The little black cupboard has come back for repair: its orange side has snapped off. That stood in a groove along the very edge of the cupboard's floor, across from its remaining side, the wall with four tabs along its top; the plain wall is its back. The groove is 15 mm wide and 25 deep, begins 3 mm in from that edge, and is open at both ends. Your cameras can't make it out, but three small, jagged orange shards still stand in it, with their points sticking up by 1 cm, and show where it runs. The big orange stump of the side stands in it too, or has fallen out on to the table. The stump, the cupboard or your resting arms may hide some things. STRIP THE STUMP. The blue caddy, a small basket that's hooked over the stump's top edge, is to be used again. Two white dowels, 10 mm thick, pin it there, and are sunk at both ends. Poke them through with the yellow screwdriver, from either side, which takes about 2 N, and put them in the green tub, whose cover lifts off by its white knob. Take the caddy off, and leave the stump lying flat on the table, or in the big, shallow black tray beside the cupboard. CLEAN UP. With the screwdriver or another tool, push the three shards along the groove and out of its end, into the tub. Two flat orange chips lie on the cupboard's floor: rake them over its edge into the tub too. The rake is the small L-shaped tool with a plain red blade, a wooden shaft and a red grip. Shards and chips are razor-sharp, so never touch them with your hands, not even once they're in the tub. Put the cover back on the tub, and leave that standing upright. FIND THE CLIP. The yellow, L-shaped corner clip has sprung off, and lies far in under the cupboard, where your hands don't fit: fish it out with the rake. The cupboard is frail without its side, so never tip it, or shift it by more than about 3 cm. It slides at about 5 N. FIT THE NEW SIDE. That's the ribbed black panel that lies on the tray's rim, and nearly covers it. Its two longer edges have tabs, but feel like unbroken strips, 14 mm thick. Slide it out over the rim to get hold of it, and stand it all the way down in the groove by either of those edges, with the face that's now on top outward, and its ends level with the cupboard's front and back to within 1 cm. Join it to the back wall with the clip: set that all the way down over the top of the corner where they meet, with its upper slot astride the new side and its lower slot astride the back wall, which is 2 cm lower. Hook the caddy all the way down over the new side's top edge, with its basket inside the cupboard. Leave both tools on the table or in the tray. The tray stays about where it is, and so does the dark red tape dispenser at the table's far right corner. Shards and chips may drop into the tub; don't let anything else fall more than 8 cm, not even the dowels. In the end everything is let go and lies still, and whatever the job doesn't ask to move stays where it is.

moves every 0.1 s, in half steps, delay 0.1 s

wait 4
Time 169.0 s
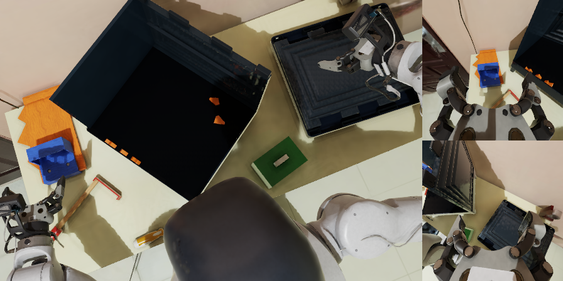C580 R570701346434556550561501579121e643700250 L391733269479529593597498523121e458758174

R484548465503484503460 L504532499507528490460
R468594431506468506460 L507566498515556480460
R467626414504466508460 L489590490511556472460
R467624414505466510460 L490584493510552470460e382448441
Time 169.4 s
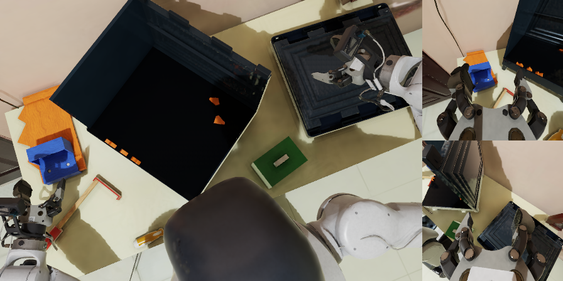C580 R565712338425552542548498588084e643702243 L393741270507522597599489496084e450755169

R466622411505464510472 L489570503507536460460e386438444
R464620411503464509486 L484572505496522453464
R466608416503462505500 L484558516491506443479
R469596419503460499500 L478558516480494437491e459472504
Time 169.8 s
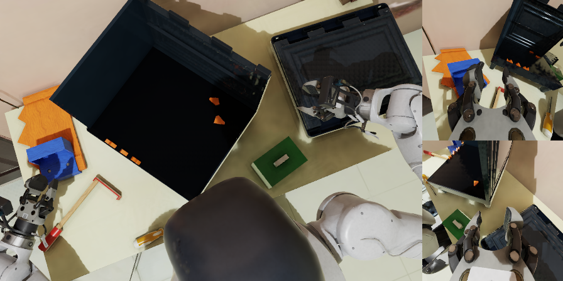C580 R558737320414547522522495597050e642707233 L391751271533508594588461473033e429744160

R485570428503456484500 L479542525482488433500e491504527
R497560423500448466500 L477530526486486432500
R505550426500442456500 L477530526486486432500
R505544426500442454500 L479532527484486432500
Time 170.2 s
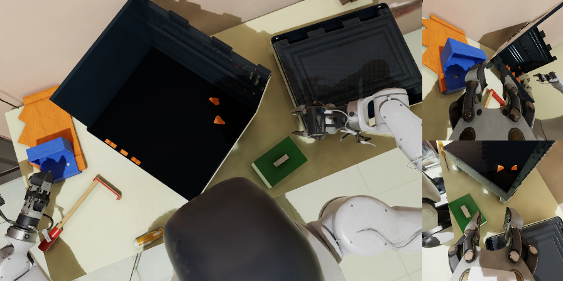C580 R556749307418558498490490599050e644693241 L386760275528505596560421487028e424741162

R506540428500444454500 L479530527485486434500
R507536433499448458500e461394588 L479528525489486438500
R507530446498458466500 L483524522490488446500
R506524454501464471500 L486518518491490455500
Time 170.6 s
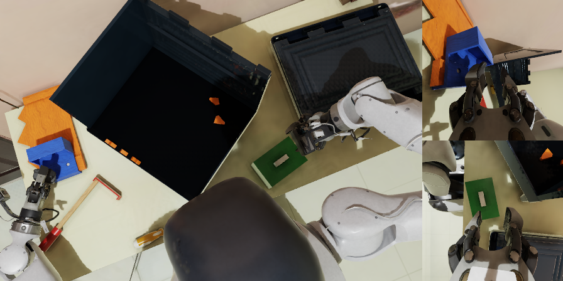C580 R557756295443578475455496589050e640671257 L381765280519504598518402501028e425743167

R504516468500476481500 L489512513495494469500
R503510478500484487500 L493508508498496480500
R506506489500492494500 L496504505499498491500
R502502494e492488506
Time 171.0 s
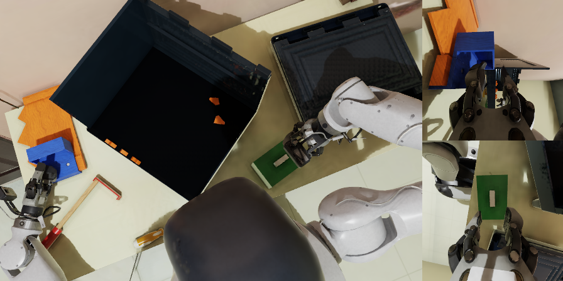C580 R557758290457584467441502581050e635665264 L379768283516504599498400505028e426744170

Re494490504
hold
hold
hold
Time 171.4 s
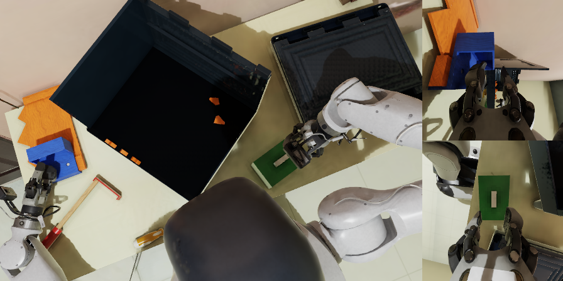C580 R558759289458584467441502580050e634664266 L379768283516504599498400505028e426744171

hold
R488528492 L504502527
R475556481 L508504555
R470558469 L511500562
R474550471e490522539 L510498554
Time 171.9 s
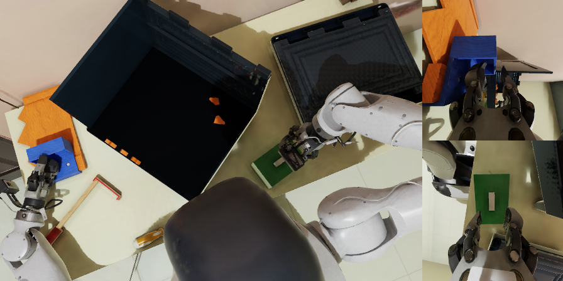C580 R555765288458585469441501581050e634666268 L380769289516504599497400505028e425744175

R481534479e488508530 L507500536
R491522482 L505500525
R495510490498500499460 L501500511497500501472
R496504494498500499460 L501500504499500502472
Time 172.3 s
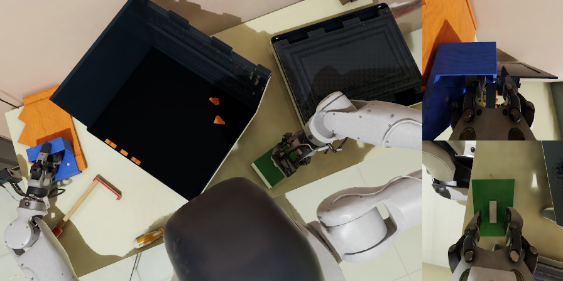C580 R552771285458585467441502581044e633669273 L381769296516505599497400505022e425745180

R497500497500500500462 L500498500500500500483
R499500497500500500482
R499500497500500500486
R501500498500500500486
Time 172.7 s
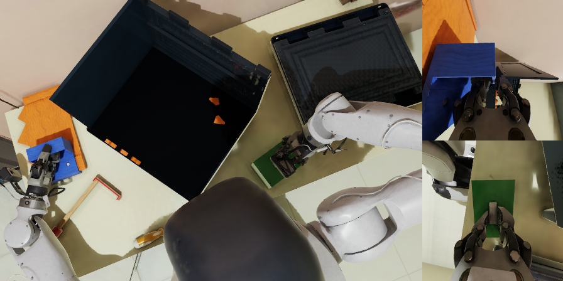C580 R552772285458585467441502581015e633669273 L381768297516505599497400505004e425744181

R501500498500500500486
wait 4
R498470499
R497440501
R523442539500508500490
R548460572503518499490
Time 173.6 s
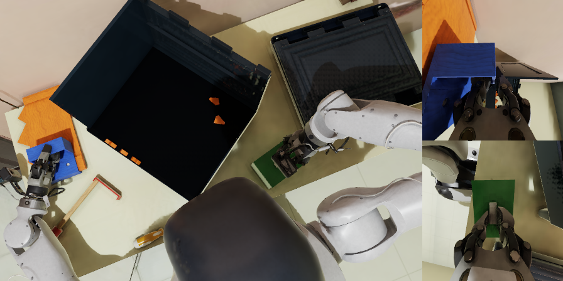C580 R552765285458584466442503581015e632665271 L381768296516505599497400505004e425745181

R574480610503528497490e486458485
R585488622501530498490e484470499
R595502629501532496490
R592506626501534496490
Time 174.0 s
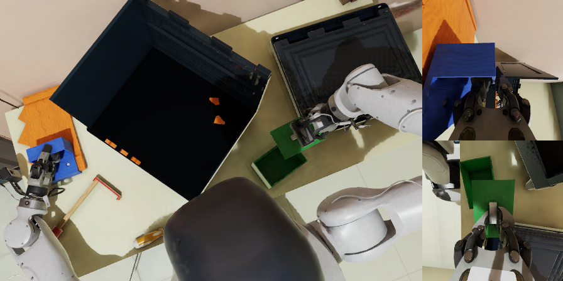C580 R565760306453584475457502590015e631659269 L381768296516505599497400505004e425745181

R582510612501532498490
R574512604500528500490e493520535
R562514589500524500490e488518538
R557516579499520497490
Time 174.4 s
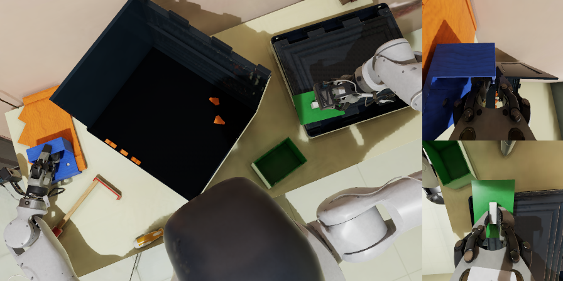C580 R581761328449585486477502597015e630663273 L381768296516505599497400505004e425745181

R538522552498514499490
R526530536500510500490
R510530514e485506527
R501528504e479494527
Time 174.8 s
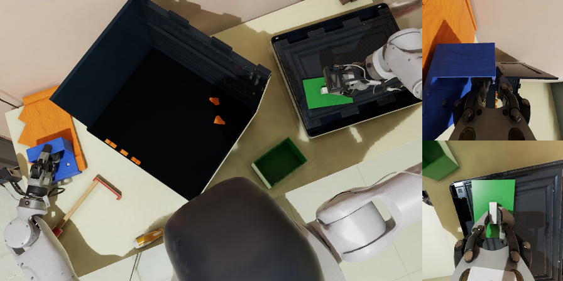C580 R588765338449585491486502599015e629667278 L381768296516505599497400505004e425745181

R504518495496500499522
R503506497498500499522
R500500500500500500518
hold
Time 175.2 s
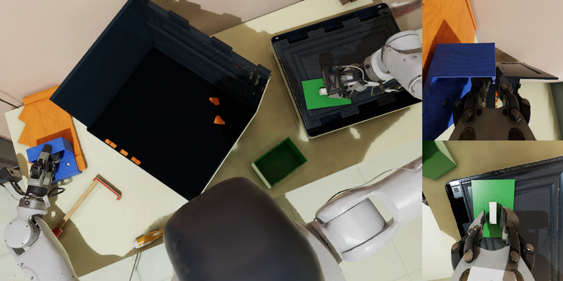C580 R589768338448585491486502599034e627666281 L381768296516505599497400505004e425745181

hold
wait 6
R495456488499496502500
R489412475499492502500
R474432431499482504500
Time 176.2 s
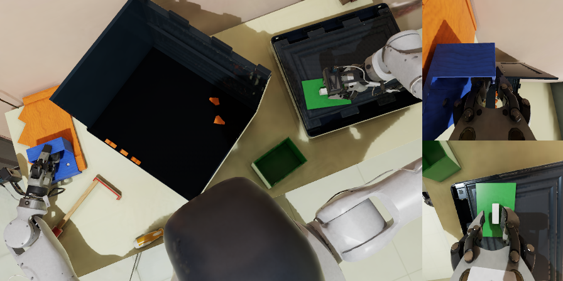C580 R588763336447584489484503599036e626663279 L381768296516505599497400505004e425745181

R459480386498472508500e478436470
R449510360494468513500e477452480
R453516359493466510500
R457524373493470508500
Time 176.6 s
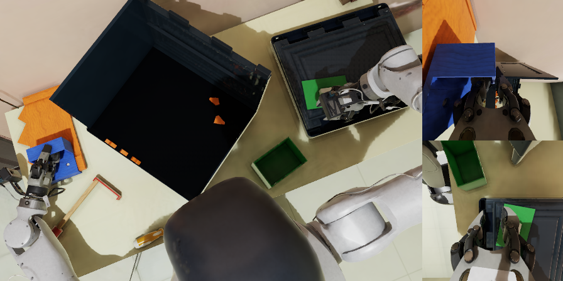C580 R578760311446580475462503593036e623651273 L381768296516505599497400505004e425745181

R456526387493474510500
R464526402495478509500
R467524414495480509500e500504506
R473520433496484507500e499506508
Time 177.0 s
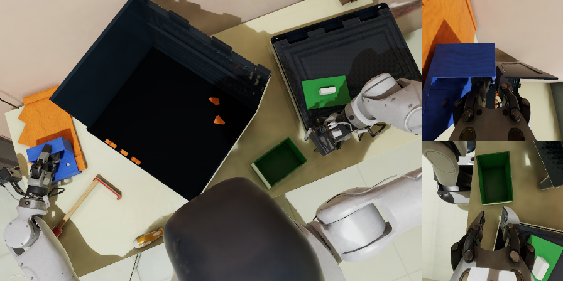C580 R571764293446577465449502586036e623651272 L381768296516505599497400505004e425745181

R479518443496488505500
R484512459497492503500
R488508471497494501500
R495504488
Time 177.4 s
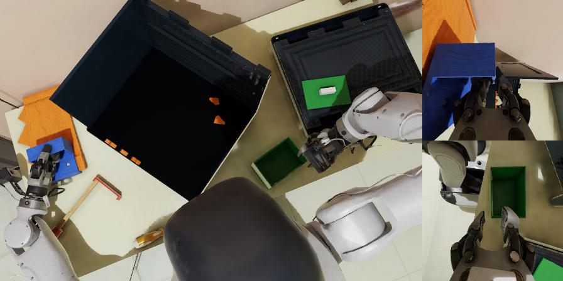C580 R567767283447575460442503581036e623652273 L381768296516505599497400505004e425745181

R497500495
hold
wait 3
R482520486
R467542473
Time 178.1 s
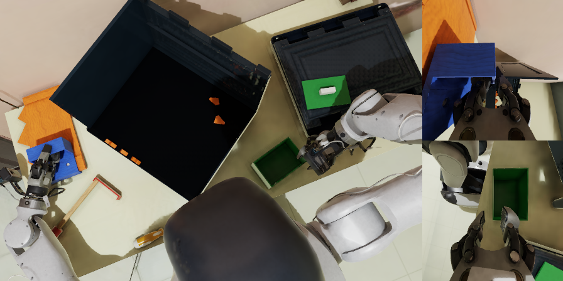C580 R567768282447575460441502581036e624653274 L381768296516505599497400505004e425745181

R461544464
R467536471
R476524482
R483516488
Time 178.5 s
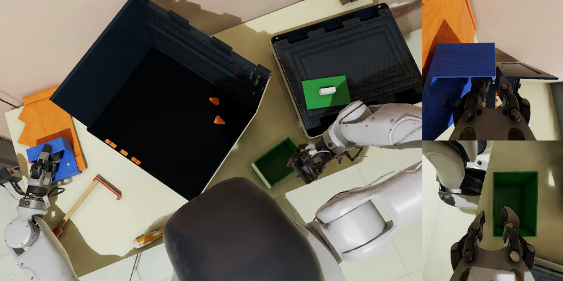C580 R561776277447575460441502581036e626660277 L381768296516505599497400505004e425745181

R491508495499502502464
R497502497499502502464
R501500498498500499477
hold
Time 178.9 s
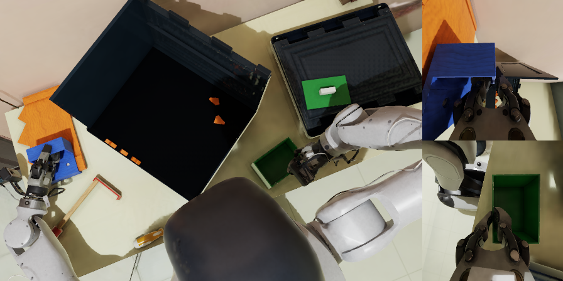C580 R559777276447574459442502581003e627662278 L381768296516505599497400505004e425745181

hold
hold
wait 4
R497462501
R493424502497500501497
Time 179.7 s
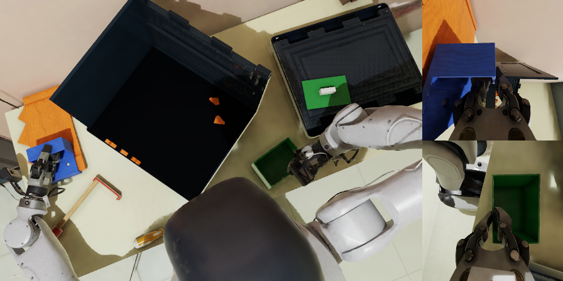C580 R559776276447574459442503581003e626661278 L381768296516505599497400505004e425745181

R466396508489500503497
R441388513479502501497
R420386514476500503497
R416390513476498503497
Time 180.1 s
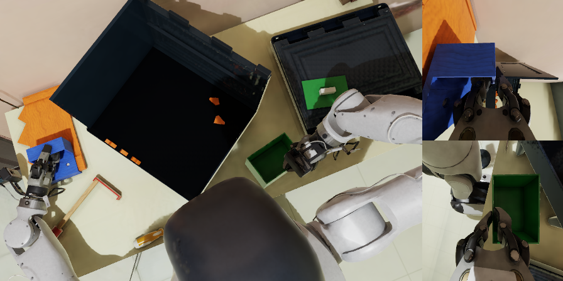C580 R551756277445567450443514581003e622651275 L381768296516505599497400505004e425745181

R405416501484498505497e437460532
R395440487489498507497e419452537
R388472464498494506497
R377490452508494507497
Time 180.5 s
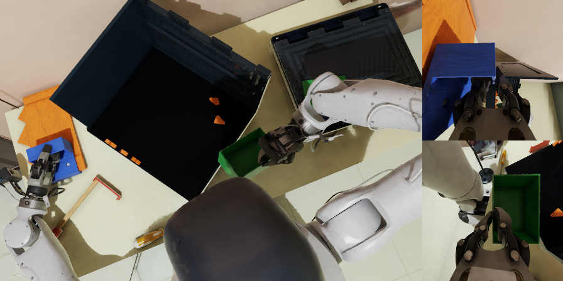C580 R530740277441558444443519580003e611645280 L381768296516505599497400505004e425745181

R374498443508494507497
R374500441508492507497
R374500441510492509497
R373500438510492509497
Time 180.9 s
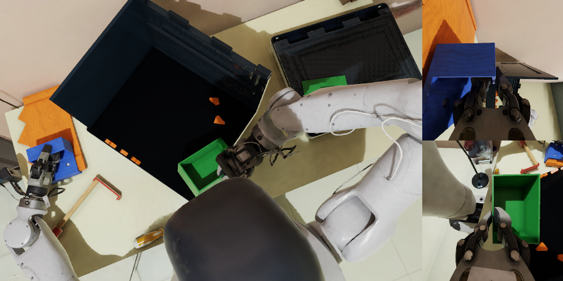C580 R503738268438558447441510580003e592641288 L381768296516505599497400505004e425745181

R372502440510492507497
R372502442512492508497e381508516
R372506440510494507497e382514508
R373510438508494507497
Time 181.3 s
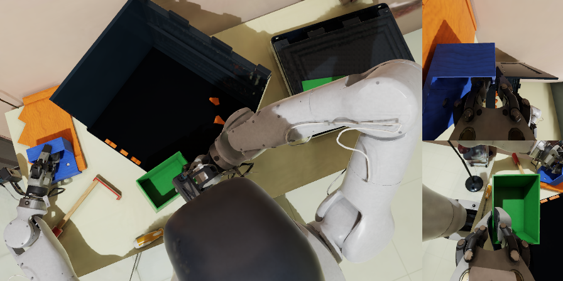C580 R477738258435558450439500579003e569641292 L381768296516505599497400505004e425745181

R380532436509496499497
R385550434509500492497
R392566430507500485497
R395574426506502483497
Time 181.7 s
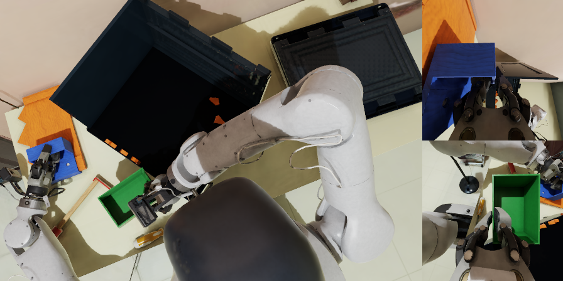C580 R453745248436562454440497580003e545646289 L381768296516505599497400505004e425745181

R397576429506502483497
R399574428506502483497
R411564436504502487497
R424556442504502489497e433584474
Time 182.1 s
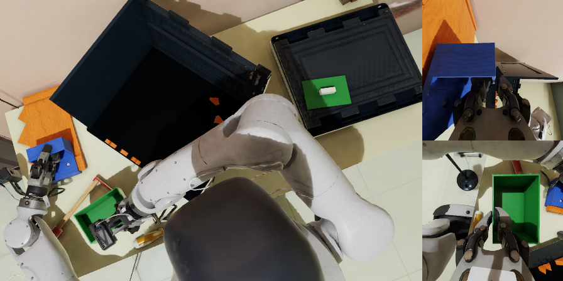C580 R433759236443571459443502582003e523658281 L381768296516505599497400505004e425745181

R450558465502500492497e459582497
R469554479
R485558493
R489558494e489562509
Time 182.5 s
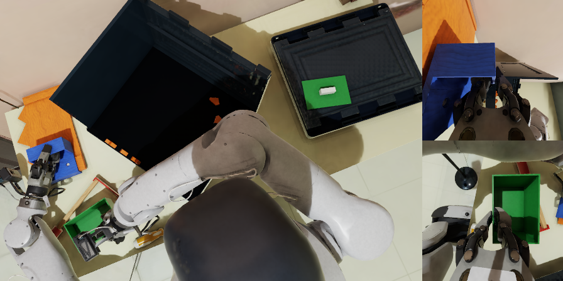C580 R423770231446574460444503582003e515672279 L381768296516505599497400505004e425745181

R493544496e497558516
R493530496
R494512500499502502523
R498504499501502503523
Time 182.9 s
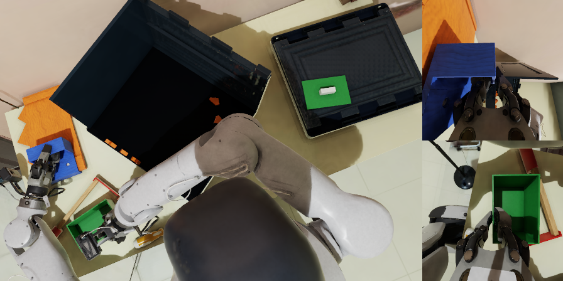C580 R422778231446574460444503583008e513681280 L381768296516505599497400505004e425745181

R501500498502500501518
hold
hold
R499500496
